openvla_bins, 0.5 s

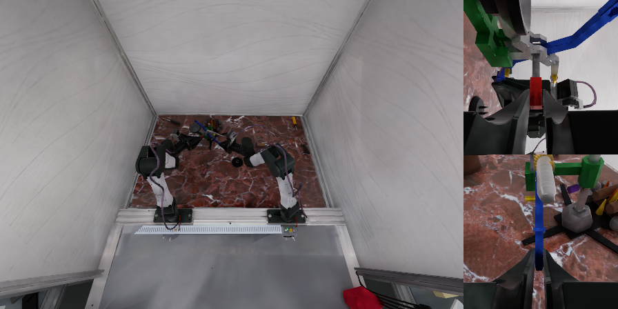R -68 -66 1049, -87 -40 28, 48 -77 42, 8. L -196 -95 997, 70 -63 35, -2 -50 -86, 11. Camera 964, 1 -51 -86

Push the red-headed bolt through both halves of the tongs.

125 130 130 128 131 131 0 126 127 126 130 129 127 0
